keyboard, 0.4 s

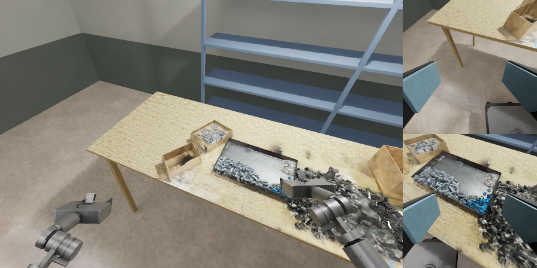R 387 692 461, -1 69 73, 100 -2 3, 82. L -419 741 394, -4 68 73, 100 5 0, 82. Base. Camera 906, 0 67 74, 100 0 0

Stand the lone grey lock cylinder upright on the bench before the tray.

B 20 -1 1.6
